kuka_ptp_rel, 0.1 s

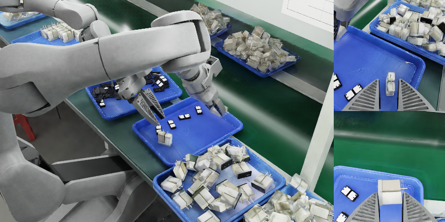R joints 23 -34 -135 -98 142 -9 -42, 652 -147 85, 52 -1 -85, 8 -100 6, 43. L joints 14 54 87 -122 -81 44 6, 458 -65 98, 23 -61 -76, -90 -43 7, 33. Camera -121 -813 910, 49 59 -64, 77 -64 -1

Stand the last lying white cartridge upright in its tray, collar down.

R: PTP_REL {A1 1.12, A2 -1.50, A3 -1.66, A4 -2.95, A5 -4.14, A6 0.76, A7 1.15}
R: GRIP(37.0)
L: PTP_REL {A1 -0.68, A2 -0.26, A3 -0.41, A4 1.88, A5 -0.96, A6 0.48, A7 -2.19}
L: GRIP(35.2)
